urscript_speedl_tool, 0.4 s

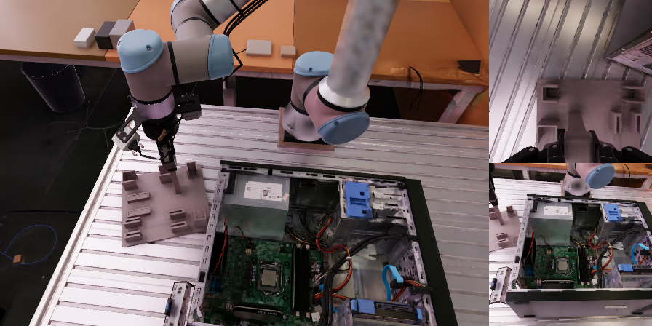R -178 628 497, 0 100 0, 23 0 -97, 31. Camera 756, 0 79 62, 100 0 0

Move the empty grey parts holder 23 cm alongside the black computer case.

speedl(in_tool([0.013, -0.036, -0.056, 0.00, 0.00, 0.00]), a=5)
rq_move(254)
